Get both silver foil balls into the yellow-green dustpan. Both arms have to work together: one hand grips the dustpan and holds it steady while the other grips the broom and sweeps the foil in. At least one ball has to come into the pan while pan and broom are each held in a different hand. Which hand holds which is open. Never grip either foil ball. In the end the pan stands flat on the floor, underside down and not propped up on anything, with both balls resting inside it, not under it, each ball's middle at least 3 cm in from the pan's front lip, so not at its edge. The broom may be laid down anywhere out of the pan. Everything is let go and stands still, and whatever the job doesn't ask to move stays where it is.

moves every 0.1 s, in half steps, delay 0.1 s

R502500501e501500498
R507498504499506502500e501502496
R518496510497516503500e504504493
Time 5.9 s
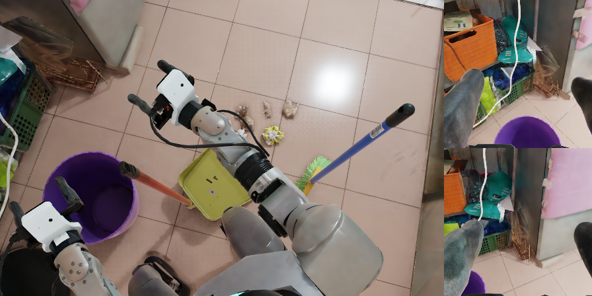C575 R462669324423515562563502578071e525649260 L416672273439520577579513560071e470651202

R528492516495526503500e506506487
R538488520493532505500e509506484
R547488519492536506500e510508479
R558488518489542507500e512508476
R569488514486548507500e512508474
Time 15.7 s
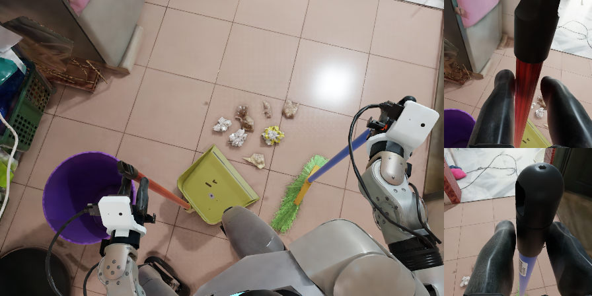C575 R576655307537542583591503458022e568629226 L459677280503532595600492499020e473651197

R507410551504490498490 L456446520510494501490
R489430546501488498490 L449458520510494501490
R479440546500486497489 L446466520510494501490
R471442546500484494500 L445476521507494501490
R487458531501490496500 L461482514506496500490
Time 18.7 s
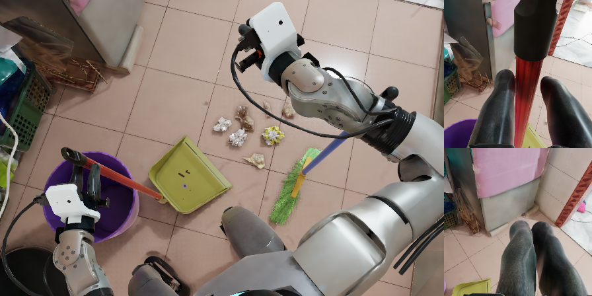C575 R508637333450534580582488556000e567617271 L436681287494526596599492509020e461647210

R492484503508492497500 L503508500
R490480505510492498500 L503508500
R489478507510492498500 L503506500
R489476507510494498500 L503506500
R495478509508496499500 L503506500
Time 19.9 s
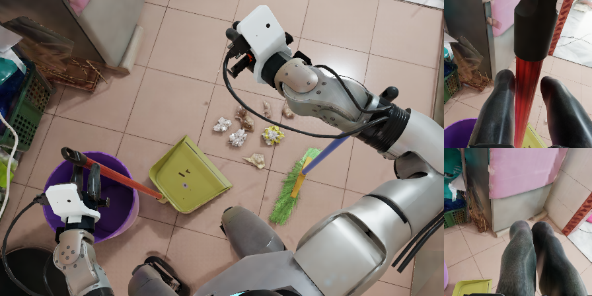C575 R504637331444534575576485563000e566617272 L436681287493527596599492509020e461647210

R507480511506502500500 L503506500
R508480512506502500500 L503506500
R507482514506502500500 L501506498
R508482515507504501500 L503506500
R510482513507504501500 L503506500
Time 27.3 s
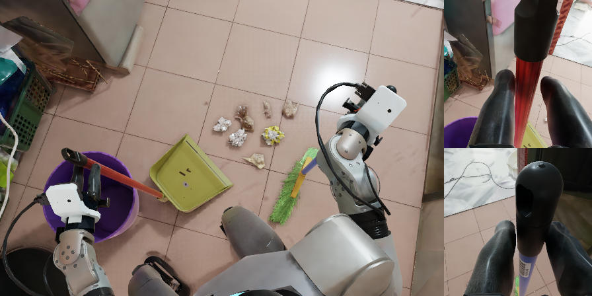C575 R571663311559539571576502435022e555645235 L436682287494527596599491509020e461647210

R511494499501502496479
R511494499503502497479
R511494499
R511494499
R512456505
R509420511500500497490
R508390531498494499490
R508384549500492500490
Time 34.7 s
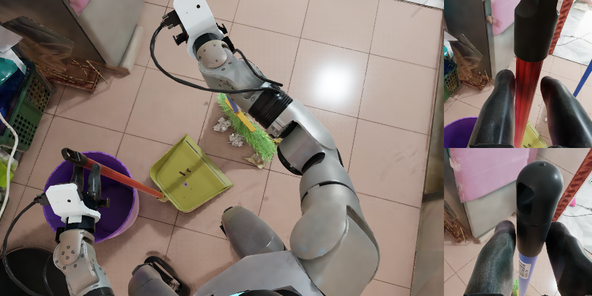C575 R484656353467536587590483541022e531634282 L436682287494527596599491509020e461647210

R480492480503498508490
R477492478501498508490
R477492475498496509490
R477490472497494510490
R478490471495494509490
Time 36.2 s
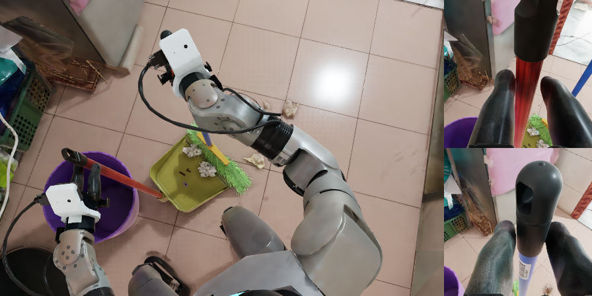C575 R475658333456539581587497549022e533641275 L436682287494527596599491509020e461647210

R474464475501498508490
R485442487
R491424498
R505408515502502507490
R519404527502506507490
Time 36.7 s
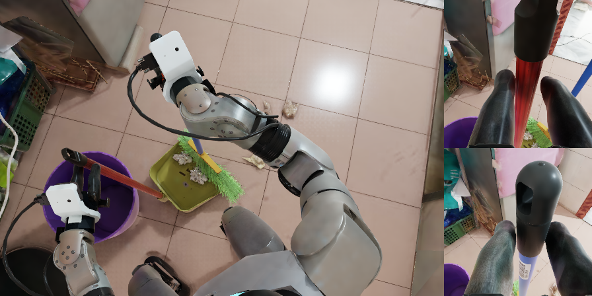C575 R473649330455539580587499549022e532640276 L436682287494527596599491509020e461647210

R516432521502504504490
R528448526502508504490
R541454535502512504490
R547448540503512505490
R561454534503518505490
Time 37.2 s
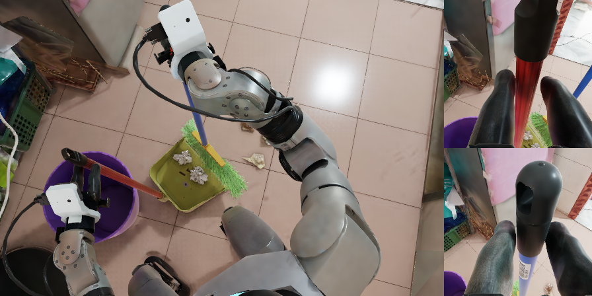C575 R480639337461539583590499543022e533636280 L436682287494527596599491509020e461647210

R572466520500520506490
R579474509500520506490
R582476502502520504490
R584474498503522505490
R585474493505522507490
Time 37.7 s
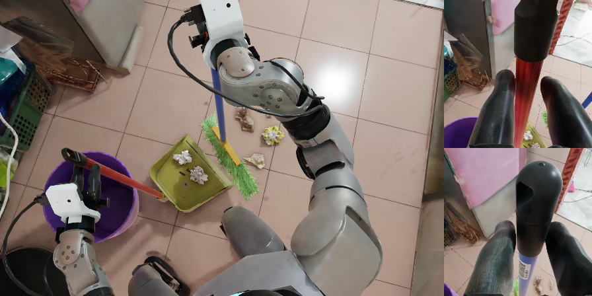C575 R498637339475540588596499528022e540636279 L436682287494527596599491509020e461647210

R554478496505514507490
R553480493505514504490
R565480492505516504490
R581484485505520504490
R557484491503514503490e517508483
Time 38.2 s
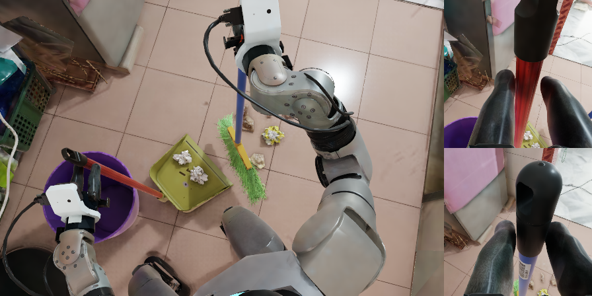C575 R513637336486540590599500516022e547638274 L436682287494527596599491509020e461647210

R556482493505516504490e514506483
R566486491505518504490
R580490487502520504490
R557490491502514501490
R558488494503514503490
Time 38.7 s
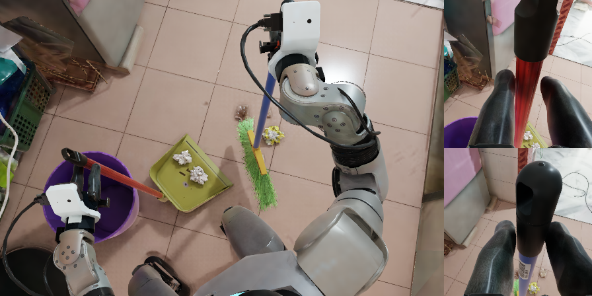C575 R527637333499541591600499502022e553639268 L436682287494527596599491509020e461647210

R565490498503516503490
R582492496502520504490
R559490498502516501490
R562490495502516501490
R567494492502516501490
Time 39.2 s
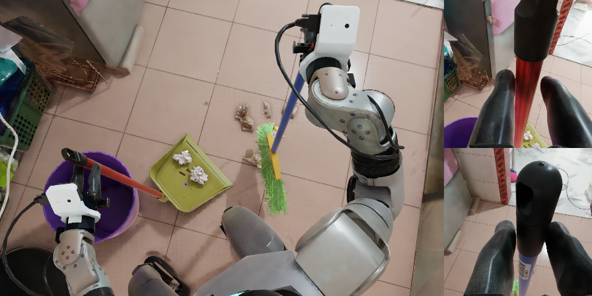C575 R540636332509541591600500490022e557638263 L436682287494527596599491509020e461647210

R579496488502518501490
R560494491502516501490
R553492490503514503490
R546494489503512503490
R544496488502512501490
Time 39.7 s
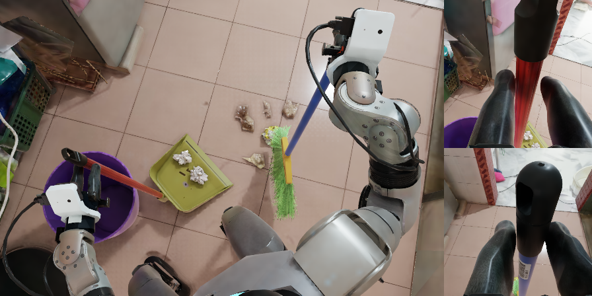C575 R553637329518542589598501480022e561638259 L436682287494527596599491509020e461647210

R538492490503510500490
R531492492503508500490
R526494494503506500490
R522494495503506500490
R522494495503506500490
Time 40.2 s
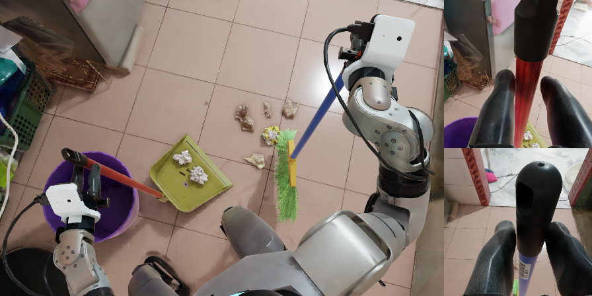C575 R558637327522541588597501475022e562638256 L436682287494527596599491509020e461647210

R524494494503506500490
R522496493501506498490
R517494496
R511492499
R507494501
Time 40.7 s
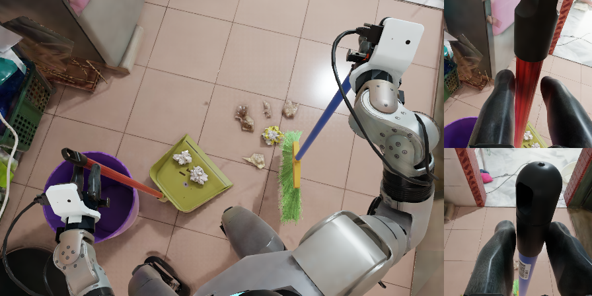C575 R561637326525541588596501473022e563638254 L436682287494527596599491509020e461647210

R506494500
R506494500
R506494500
R506494500
R504494501
R504494501
R502496501
R502496501
R503496500
R503496500
R503494500
R504494501
R502496501
R502496501
R502496501
R502496501
R515520495503504500490 L500500500500500500540
R526544488503508500490 L500500500500500500540
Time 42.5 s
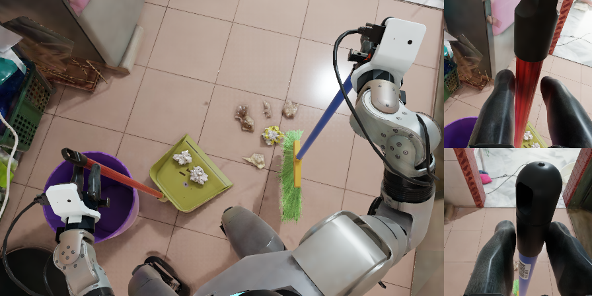C575 R562638326526541588596501472022e562639252 L436683286494529596599490509026e461647210

R536558483503510500490 L499494502503500503540
R537558484504510495490 L495480509508500506526
R537554487507510495490 L495482509506500505511
R537556487505510497490 L496486507
R528558492505508497490 L497482482
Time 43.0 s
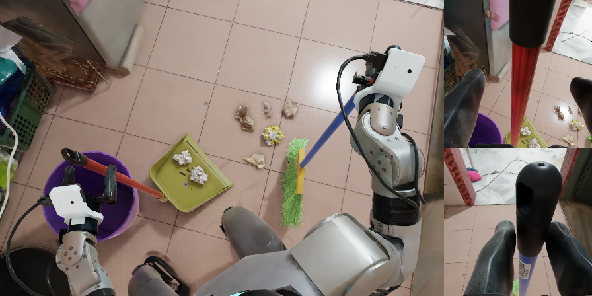C575 R569653322532541586593501464022e559643242 L437684286494530595599490509069e462648208

R522558493504506495490 L500476457
R514550496503504497490 L500468448506500505500
R508536499 L498462459506502505500
R504526501 L498464469507502504500
R504518498 L496472483507502504500
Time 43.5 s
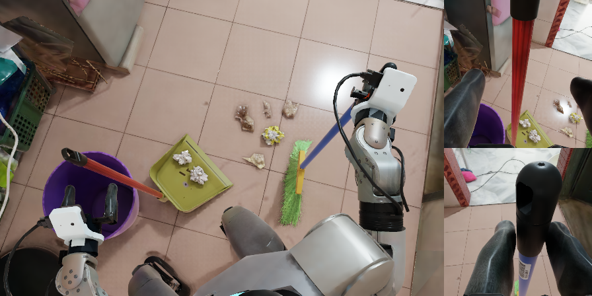C575 R572662321534538586593502462022e556645238 L438682275495531595599491509069e465650199

R504514495 L493476486507500504500
R502514494 L492478485506498502500
R502514494 L492478482506498502500
R502514494 L492478485506498502500
R502512494 L492480485505498504500
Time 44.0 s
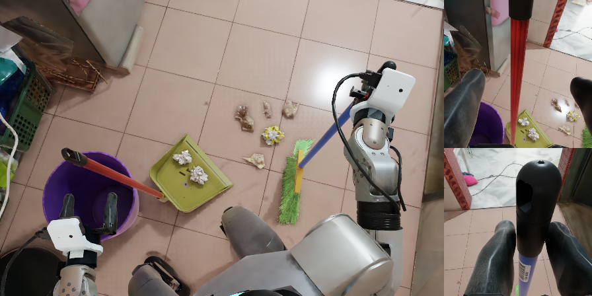C575 R571663322534537587593502463022e556645238 L439681271495530595599490508069e467650194

R502514491 L492482485505498504500
R502514491 L492482485
R502512491 L491482489
R502512491 L491484495
R501512493 L491486498
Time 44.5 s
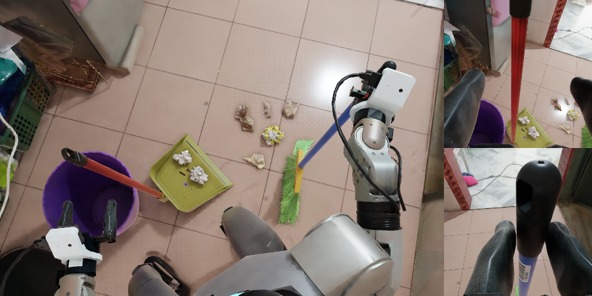C575 R571663322534536587593502462022e555645238 L439680268495530595599491508069e468650192

R501512493 L492488501
R502514491 L492486501
R502512491 L492486501
R501512493 L492486501
R501512493 L492488501
R501514493 L492488501
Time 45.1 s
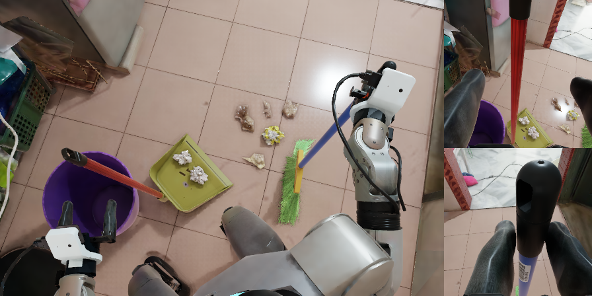C575 R571663322534536587593502462022e555645238 L439679268495529595599491508069e468650192

R501512493 L490488499
R502512491 L492488501
R502512491 L492488501
R501512493 L492488501
R501514493 L492488501
R501514493496500499540 L490488499
R501512493496500499540 L492490501
R504512493496500499540 L494492500
R504508493496500499522 L497494500
R504508493496500499508 L497494500
R502508494 L497494500
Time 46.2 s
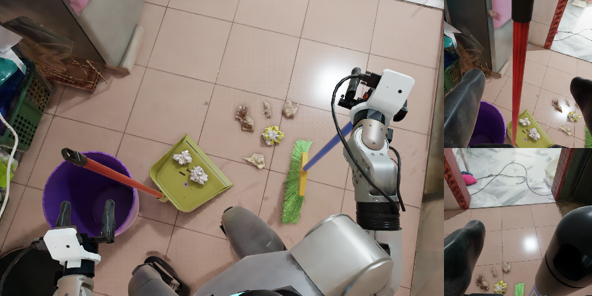C575 R572663321535537586593502462070e555645238 L438679268494529596599491509069e468650192

R501508496 L497494500
R502508494 L497496500
R501508496 L496496499
R501508496 L497496500
R502508494 L497496500
R501508496 L497496500
R501508496 L497496500
R502508494 L497496500
R501508496 L497498500
R501508496 L497498500
R502508494
R502508494 L497498500
R502508494 L497498500
R502508494
R502508494
R501506496
R500506497
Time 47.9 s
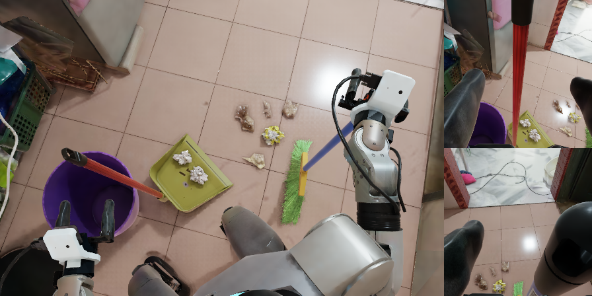C575 R572664321535538586593501462071e555645237 L438678268494528596599492508069e468650192

R498504499
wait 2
R493498478
R484494457
R474488444
R467482446
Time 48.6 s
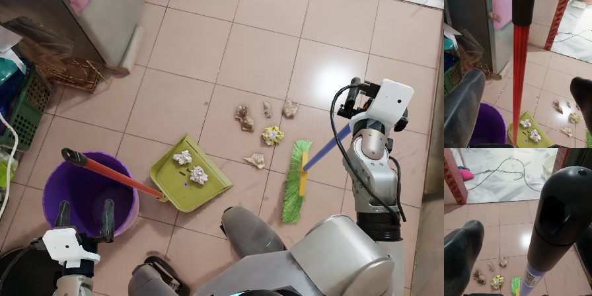C575 R571664314535539585592500462071e555644232 L438678268494528596599492509069e467650192

R476486466
R479486472
R481488470
R483490464
R486488480
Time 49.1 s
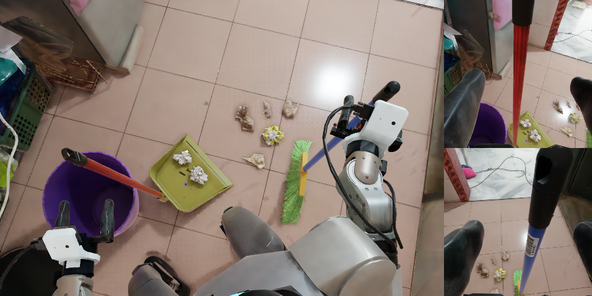C575 R566662306535539585593501462071e552642224 L438678268494528596599492509069e467650192

R487490484
R490492484
R493494481
R490492484
R490492484
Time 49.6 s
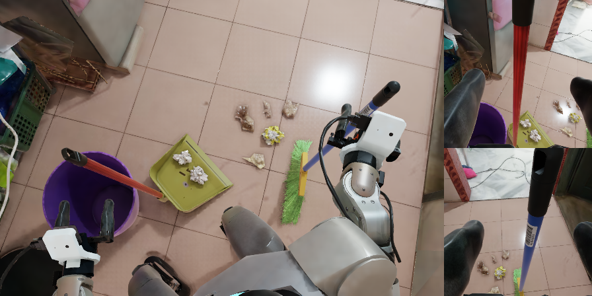C575 R565661302535539585593501462071e551641219 L438678268494528596599492509069e467650192

R490494484
R492494485
R494496492e506488490
R495496496e510492495
R496498499
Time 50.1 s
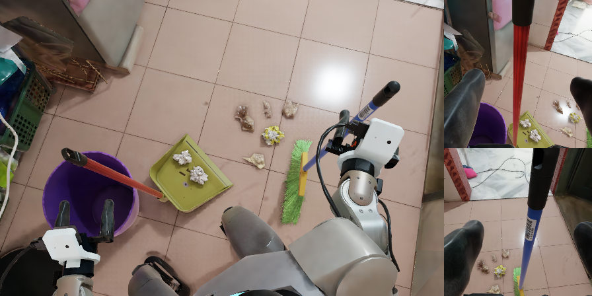C575 R564660300535538586593500463071e550639216 L438678268494528596599492509069e467650192

R497502497
hold
hold
hold
hold
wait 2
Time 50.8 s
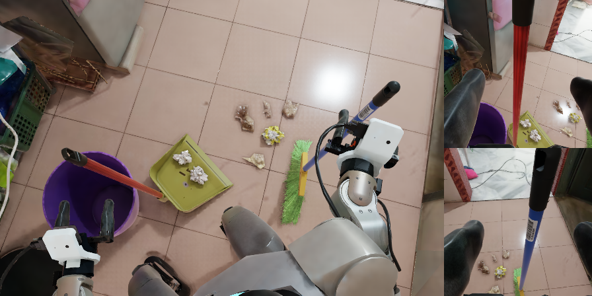C575 R563660300534538586593500463071e551639216 L438678268494528596599492509069e467650192

hold
hold
hold
hold
hold
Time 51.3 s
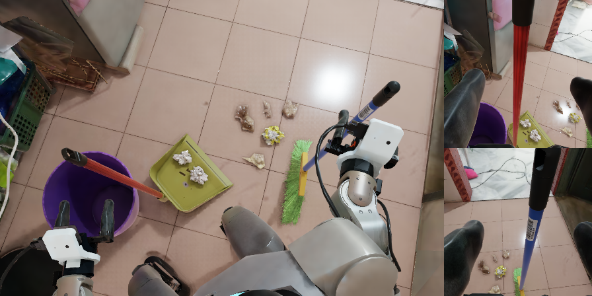C575 R563660300534538586593501463071e551639216 L438678268494528596599492509069e467650192

hold
hold
hold
hold
hold
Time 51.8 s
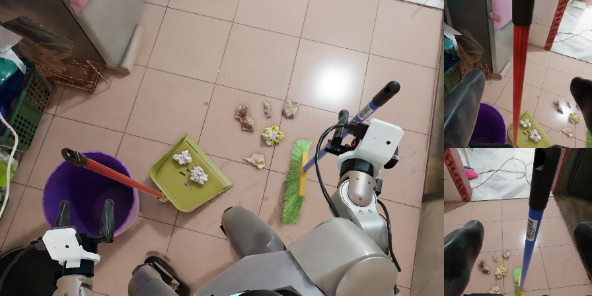C575 R563660300534538586593501463071e551639216 L438678268494528596599492509069e467650192

done
